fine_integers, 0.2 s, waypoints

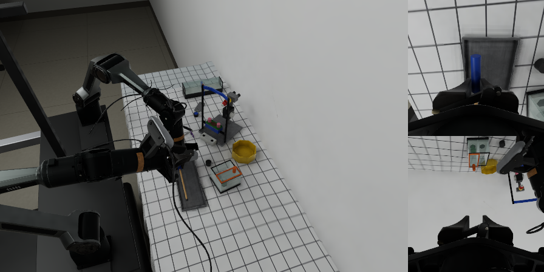R 281 -235 290, 86 28 -43, -26 96 9, 23. L 289 -80 47, 0 -16 -99, 100 -4 1, 12. Camera 199 -694 836, 20 67 -72, 96 -28 0
28095,-23453,28983,-2088,20167,2643,2284,28922,-7969,4716,21779,20869,-1711,1213

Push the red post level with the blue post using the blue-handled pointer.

28094,-23452,28981,-2086,20175,2649,2372,28719,-8022,4519,21855,20750,-1840,0
